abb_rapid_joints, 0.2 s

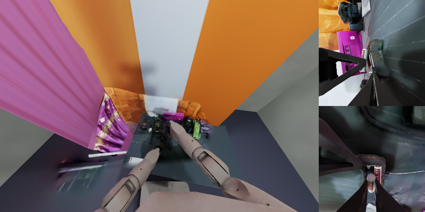R joints -26 -4 38 46 61 -20 64, 570 -47 52, 0 0 -100, 100 7 0, 12. L joints 9 10 -43 -48 -73 0 -21, 541 -16 36, 80 -50 -35, -29 18 -94, 2. Torso joints -275. Base. Camera 159 61 994, 66 0 -75, 0 -100 0
T_ROB_R: MoveAbsJ [-25.7,-4.3,38.4,46.5,60.6,-20.2,64.4], vmax, fine, tool0;
T_ROB_R: g_MoveTo 12.3;
T_ROB_L: MoveAbsJ [8.9,9.8,-43.4,-48.0,-73.0,-0.5,-21.0], vmax, fine, tool0;
T_ROB_L: g_MoveTo 1.8;
Set_torso [-275.0];
Set_base [0.0,0.0,0.0];

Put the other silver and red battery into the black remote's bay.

T_ROB_R: MoveAbsJ [-25.7,-4.1,38.4,46.1,60.3,-20.1,64.2], vmax, fine, tool0;
T_ROB_R: g_MoveTo 24.7;
T_ROB_L: MoveAbsJ [8.7,9.9,-43.5,-47.5,-72.9,-0.6,-19.7], vmax, fine, tool0;
T_ROB_L: g_MoveTo 2.9;
